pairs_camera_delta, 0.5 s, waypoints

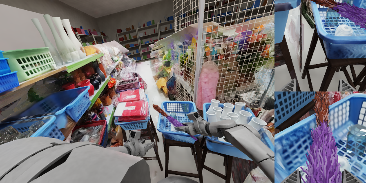R 318 262 760, -28 27 92, 89 -29 36, 61. L 75 345 682, 53 22 82, 84 -3 -54, 61. Base. Head 25 30. Camera 1455, -21 -86 -46

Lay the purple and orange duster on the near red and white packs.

R: position x=+1 y=-2 z=+1 rotation rx=+0.0 ry=+0.2 rz=-0.1 grip=-61 | L: position x=+0 y=+0 z=+0 grip=+1
